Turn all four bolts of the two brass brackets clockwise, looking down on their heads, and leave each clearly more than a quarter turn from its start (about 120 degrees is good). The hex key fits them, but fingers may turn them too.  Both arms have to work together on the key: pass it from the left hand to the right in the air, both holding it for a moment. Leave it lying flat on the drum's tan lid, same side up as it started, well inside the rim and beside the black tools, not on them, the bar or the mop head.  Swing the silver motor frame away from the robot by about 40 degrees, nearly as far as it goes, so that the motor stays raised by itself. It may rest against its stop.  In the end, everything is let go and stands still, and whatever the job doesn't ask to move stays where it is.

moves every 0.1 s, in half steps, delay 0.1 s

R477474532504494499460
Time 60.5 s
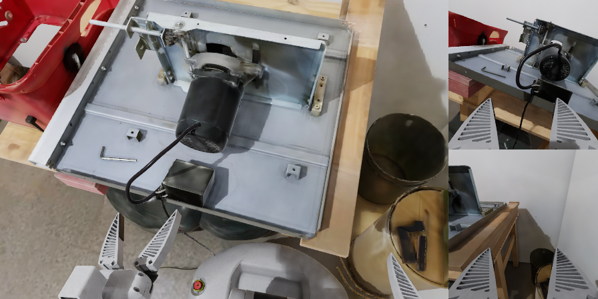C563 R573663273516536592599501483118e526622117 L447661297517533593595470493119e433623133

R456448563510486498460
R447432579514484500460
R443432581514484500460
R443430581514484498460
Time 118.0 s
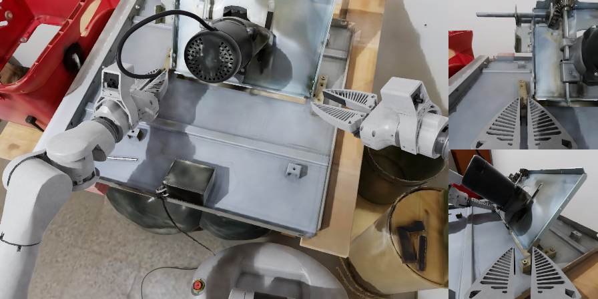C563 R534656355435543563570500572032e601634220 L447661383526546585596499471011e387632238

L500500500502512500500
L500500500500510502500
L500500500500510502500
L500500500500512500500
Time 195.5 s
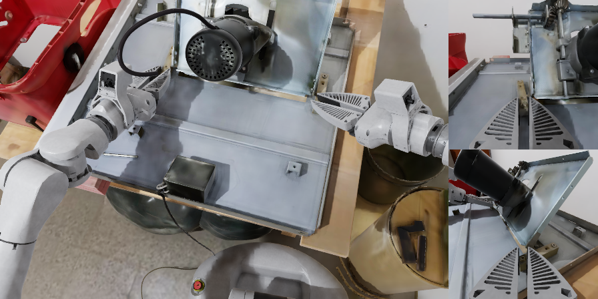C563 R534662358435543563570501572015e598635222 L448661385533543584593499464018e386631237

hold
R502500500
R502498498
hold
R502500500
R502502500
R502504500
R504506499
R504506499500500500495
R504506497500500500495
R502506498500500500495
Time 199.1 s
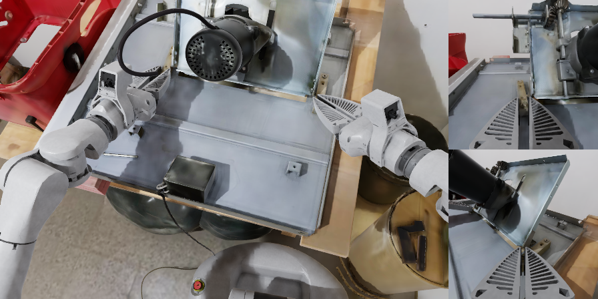C563 R535662359455543579587500549006e594643215 L448661385533543584593499464018e386631237

R501506496500512500500
R501506496498512500500
R502506498498514500500
R502506498498514500500
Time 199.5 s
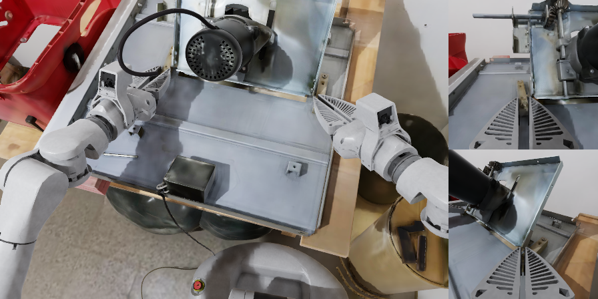C563 R535662359462542583591500541006e591647213 L448661385533543584593499464018e386631237

R501506496498512500500
R501506496498512500500
R501506496498514500500e465520500
R501506496498514498500e464520500
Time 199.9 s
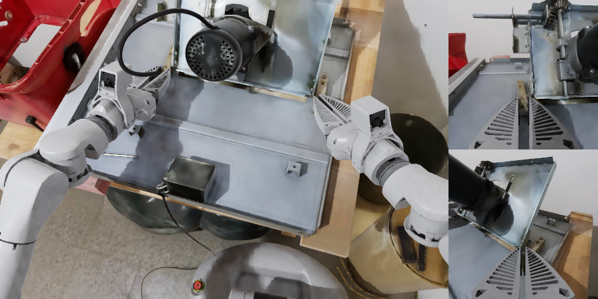C563 R535662359470542586595501532006e586650213 L448661385533543584593499464018e386631237

R501506496498512498500
R501506496498512500500
R501506496498512500500
R501506496498512500500
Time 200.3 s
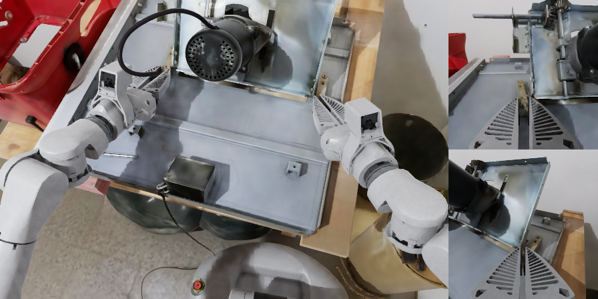C563 R535662359479542588597500523006e580653213 L448661385533543584593499464018e386631237

R501506496498512500500
R501506496498514498500
R501506496498514498500
R501506496498512498500
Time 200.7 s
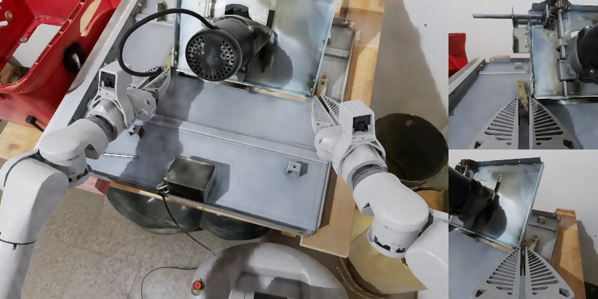C563 R535662359486542589599501515006e574655214 L448661385533543584593499464018e386631237

R501506496500512500500
R501506496500512500500
R501506496498514498500
R502506498498514498500
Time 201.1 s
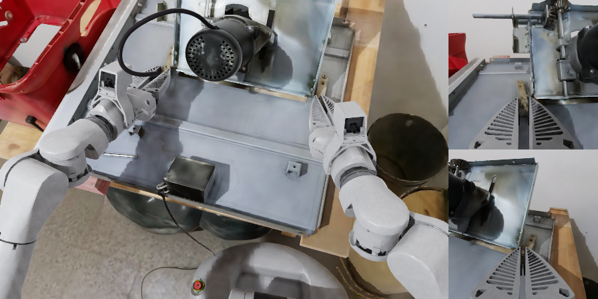C563 R536662359495542591600501505006e567657214 L448661385533543584593499464018e386631237

R502506498498512498500
R502506498498512500500
R502506498500514500500e442508496
R502506498500514498500e436508493
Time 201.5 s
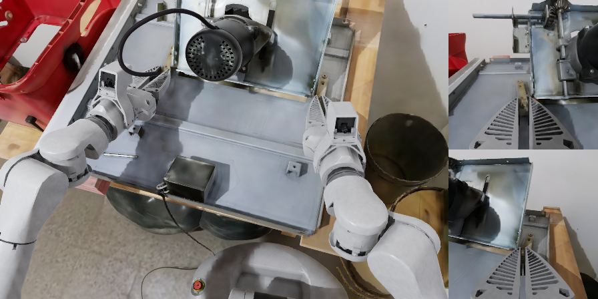C563 R536662359502543590600501497006e561658214 L448661385533543584593499464018e386631237

R499506496498512500500
R500506498498512500500
R502506498498514500500
R502506498498514500500e436498493
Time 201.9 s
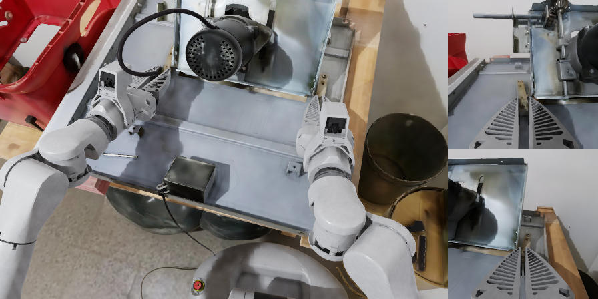C563 R536662359512542590599500487006e549659214 L448661385533543584593499464018e386631237

R502506498498512500500e429496490
R499508496498512502500
R500506498498514502500
R502506498498514500500
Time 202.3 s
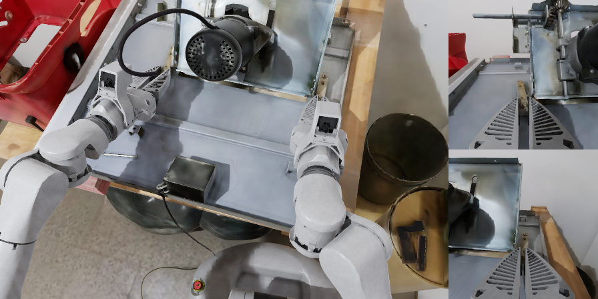C563 R536662359520542588597500478006e538658213 L448661385533543584593499464018e386631237

R502506498498514500500e442486492
R502506498498512498500e437484491
R500508498498510502500
R500508498498510502500
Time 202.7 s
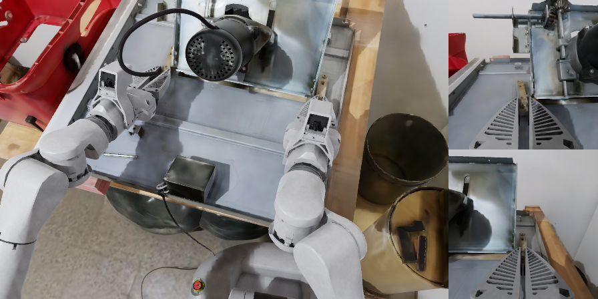C563 R536662359528542586595500469005e528656212 L448661385533543584593499464018e386631237

R500506498498508500500
R500508498498506500500e471490495
R500508498e477492494
R500508498
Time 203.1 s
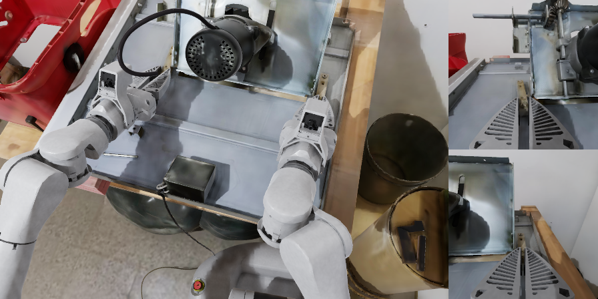C563 R537662359533542585593500464006e524654212 L448661385533543584593499464018e386631237

R500506498
R500506498
R500508498
R500506498
R500506498
R500508498
R500506498498498500514
R500506498498498500510
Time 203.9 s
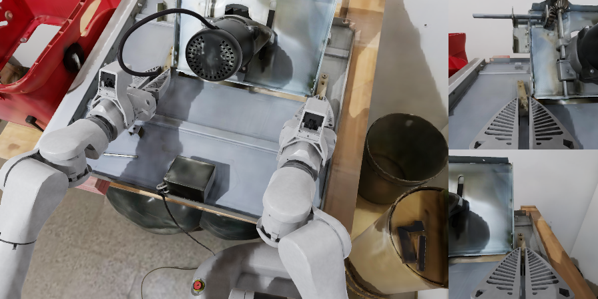C563 R536662359533543584593500464007e523653212 L448661385533543584593499464018e386631237

R502504500498500500506
R504500501
R506496501
R506490501e486494500
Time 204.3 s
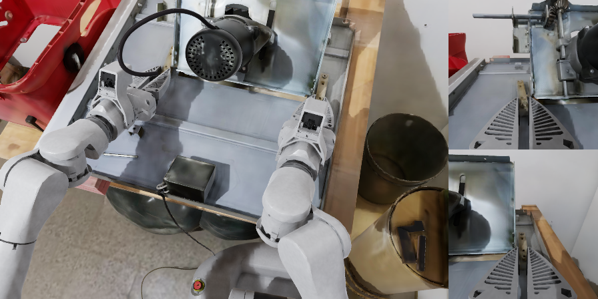C563 R536662359532543584593500464015e522653212 L448661385533543584593499464018e386631237

R504488501500496500500e495498497
R500492500500490502500
R506500497500484500500
R506506497500478498500
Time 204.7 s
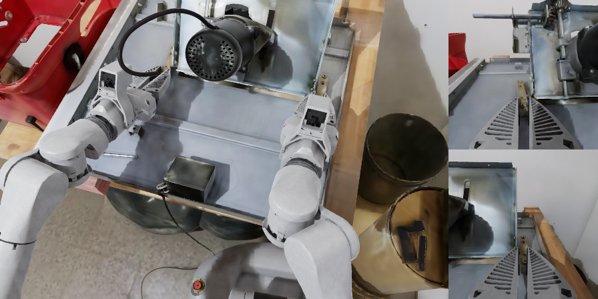C563 R535660359528543586595501469015e523653212 L448661385533543584593499464018e386631237

R508506497498472498500
R509506496498468498500
R512500498500466498500
R512498500500464498500
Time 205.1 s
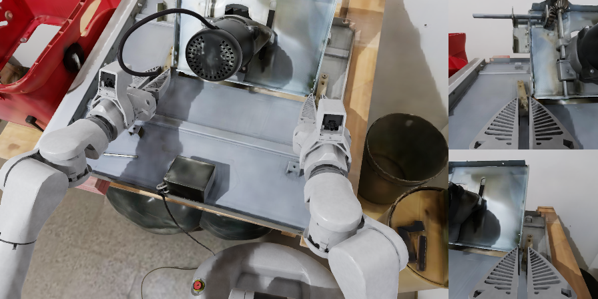C563 R534661359508543590600502490015e536658212 L448661385533543584593499464018e386631237

R512498500502466498500
R514496500501466496500
R513494502502466498500e624488510
R517492503502466498500e626476510
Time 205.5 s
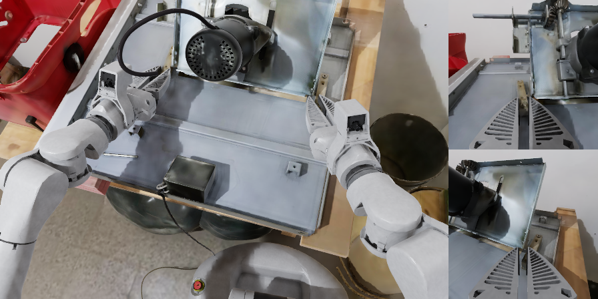C563 R533661358484543589598502517015e557659213 L448661385533543584593499464018e386631237

R523494504501468496500
R519494505502468498500
R515492505502468498500
R513494504502466498500
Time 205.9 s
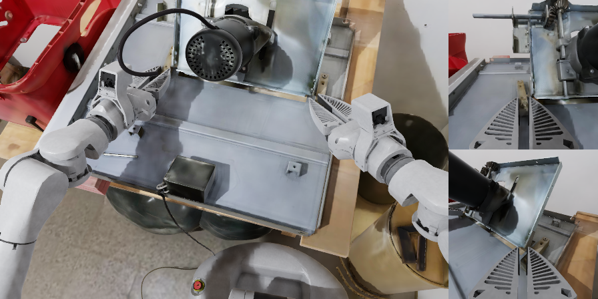C563 R533661358462543582591502541015e577653215 L448661385533543584593499464018e386631237

R513492504502466500500
R516490507502466498500
R516490507502472498500
R514490510502478500500
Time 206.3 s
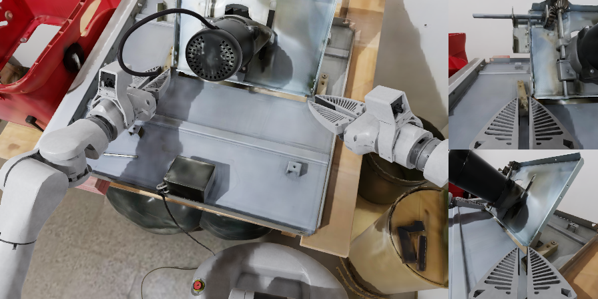C563 R532662357444543571579502561015e589645218 L448661385533543584593499464018e386631237

R510494508504484499500
R509494506504488499500
R507498503502492500500
R505500505
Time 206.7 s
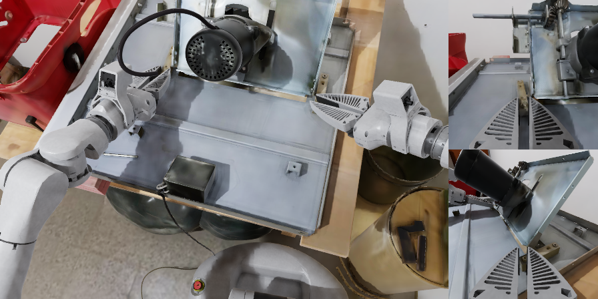C563 R534662358435542563570502572015e592641222 L448661385533543584593499464018e386631237

R505502503
R504502501
R504506501
R504508499
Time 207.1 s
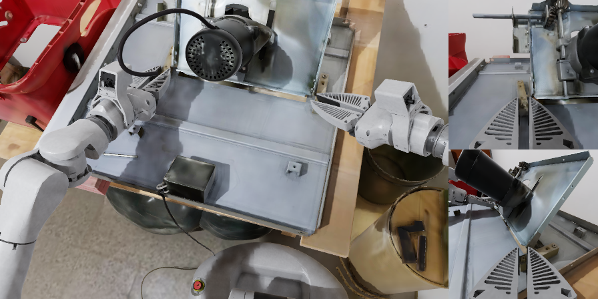C563 R534662358434542562569501572015e592640223 L448661385533543584593499464018e386631237

R504508499500502498495
R504506497498502498495
R504506497498502498494
R501506496498500500495
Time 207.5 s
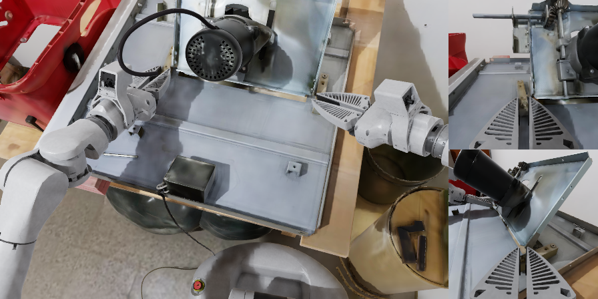C563 R534662359435542563570500572010e592641223 L448661385533543584593499464018e386631237

R501506496498500500495
R504506497498500500495
R504506497498500500495
R506506497498500500495
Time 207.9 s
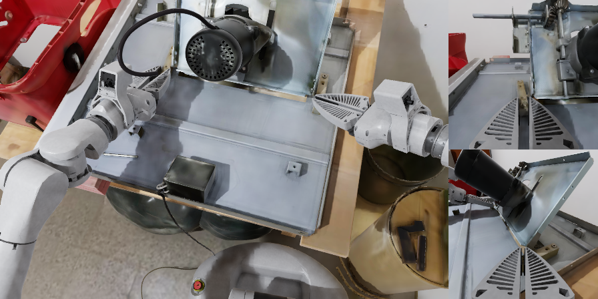C563 R534662358435542563569500572005e592641223 L448661385533543584593499464018e386631237

R506508497498502500506
R506508499
R506508497
R506508499
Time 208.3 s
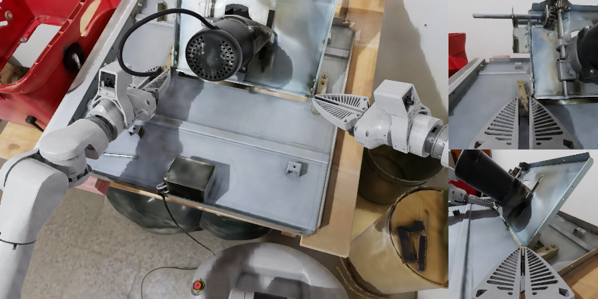C563 R534662358434542563569500572004e592641222 L448661385533543584593499464018e386631237

R506508497
R506508499
R506508499498504498500
R506508499498508498500
R506508499498510500500
R506508499498512500500
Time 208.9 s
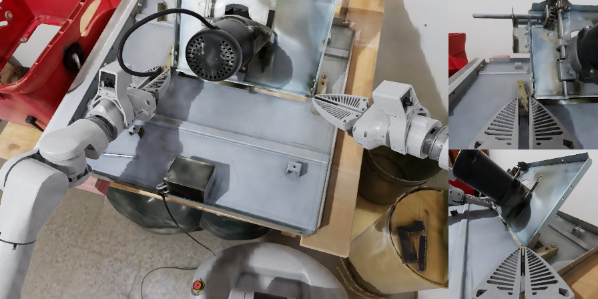C563 R534662358436542565571500570004e592642221 L448661385533543584593499464018e386631237

R506508499498514498500
R506508499498514498500
R506508497498514500506
R506508497498514500500
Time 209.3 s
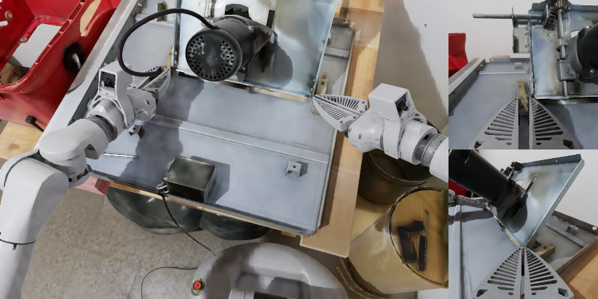C563 R534662359442542570577500564001e590644219 L448661385533543584593499464018e386631237

R506508497498514500506
R504510497496514501500
R504510497496514501500
R504510497498514498500
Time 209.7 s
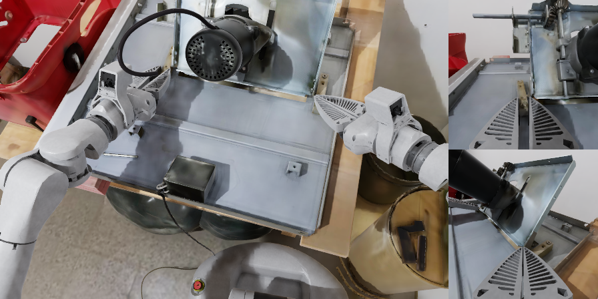C563 R534662359449542575583500556000e588647216 L448661385533543584593499464018e386631237

R505510495498514498500
R505508495498514500500
R503510495496514501500
R503510495496514501500
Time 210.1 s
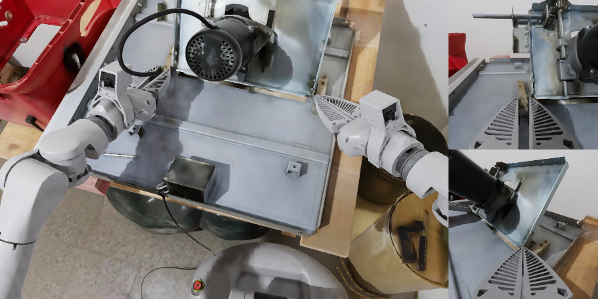C563 R534662359457542580588500548000e584651215 L448661385533543584593499464018e386631237

R503510495498512500500
R503510495498512500500
R503510495498514498500
R503510495498514498500
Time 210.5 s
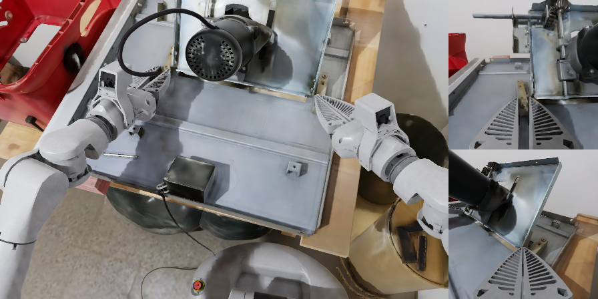C563 R535662359464542583592500540000e579653214 L448661385533543584593499464018e386631237

R503510495496514501500
R503510495496514501500
R503510495498512500500
R503508495498512500500
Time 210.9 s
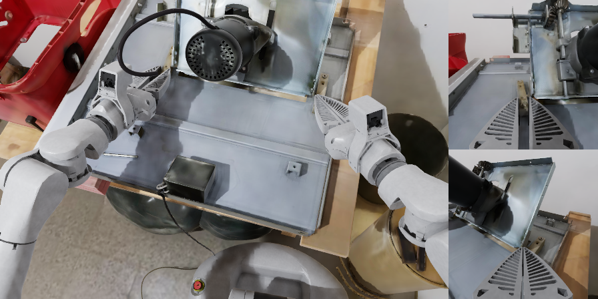C563 R535662359472542586595500531000e572656213 L448661385533543584593499464018e386631237

R505510495498514498500
R505510495498514498500
R504510497498514498500
R504510497498514498500
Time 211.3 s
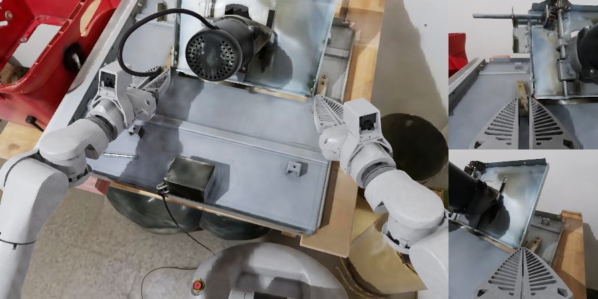C563 R535662359480542589598500522000e566658213 L448661385533543584593499464018e386631237

R501510496498512500500e480504500
R501508494496512501500e482504499
R501508496496512501500
R499510496498512498500
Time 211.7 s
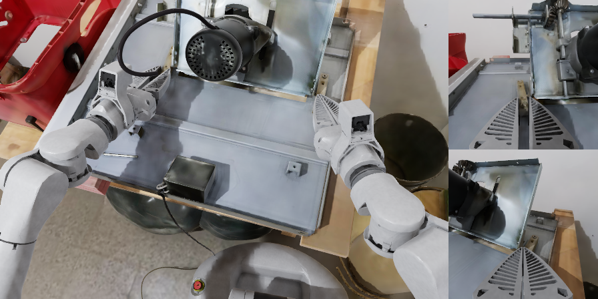C563 R536662359489542590599501512000e560659212 L448661385533543584593499464018e386631237

R499510496498512498500
R499508494498512500500
R499510494498512500500
R497510496498512500500
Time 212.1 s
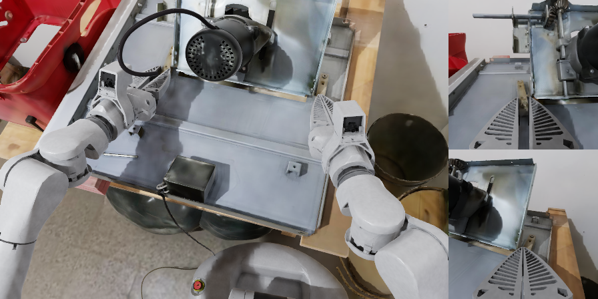C563 R536662359497542591600500503000e554660212 L448661385533543584593499464018e386631237

R497510496498512500500e480500502
R497510496498512500500e482498501
R499510496498512498500
R499510496498512498500
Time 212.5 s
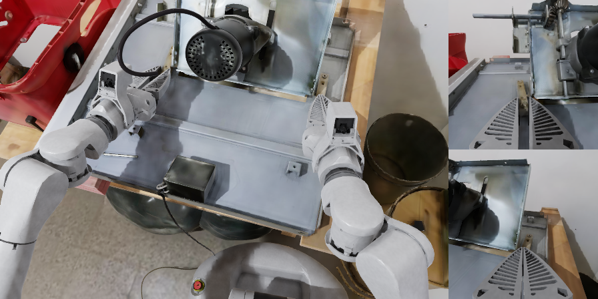C563 R536662359505542591600500494000e548660212 L448661385533543584593499464018e386631237

R497510496496512501500
R498510498496512501500
R498510498498512500500
R498510498498512500500
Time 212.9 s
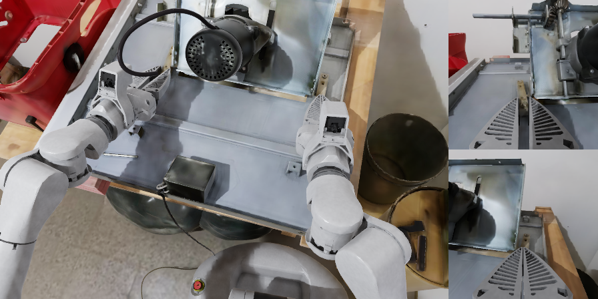C563 R537662359514542590599500485000e541659212 L448661385533543584593499464018e386631237

R499510496498512500500
R499510496498514500500e446490493
R497510496498514500500e442488492
R491510495498512502500
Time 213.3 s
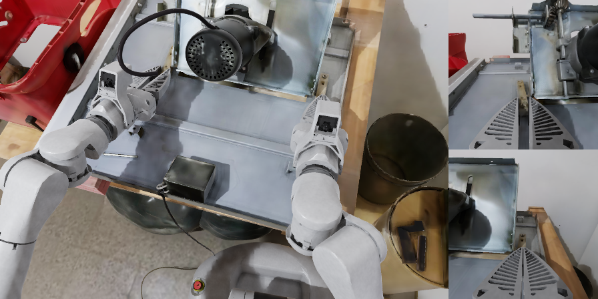C563 R538662359523542588597500475000e534657212 L448661385533543584593499464018e386631237

R491508497498510500500
R491510497498508500500
R491510497496508501500e461486497
R491510497496506501500e461486497
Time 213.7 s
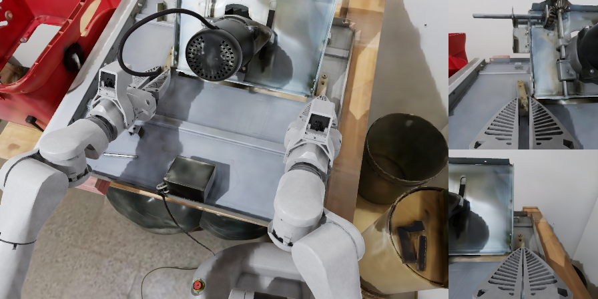C563 R538662359530542586594500467000e528655212 L448661385533543584593499464018e386631237

R491510497
R498510498
R498510498
R498510498
